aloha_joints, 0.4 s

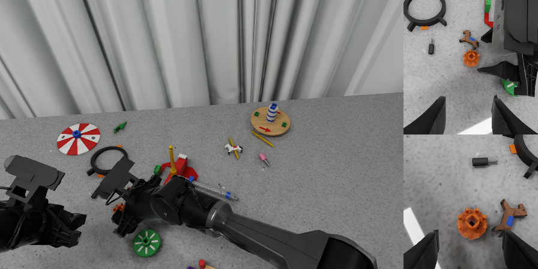R joints 50 110 -90 9 35 -17, 324 108 58, 33 54 -78, 86 -52 0, 55. L joints -24 62 -68 -3 64 2, 253 182 180, 51 -26 -82, -46 -89 0, 38. Camera 2 -30 654, 66 -7 -75, -10 -99 0
[-0.419, 1.084, -1.190, -0.052, 1.114, 0.040, 0.38, 0.876, 1.911, -1.568, 0.157, 0.614, -0.292, 0.55]

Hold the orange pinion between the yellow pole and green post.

[-0.419, 1.084, -1.190, -0.052, 1.114, 0.040, 0.38, 0.882, 1.973, -1.604, 0.146, 0.587, -0.277, 0.56]
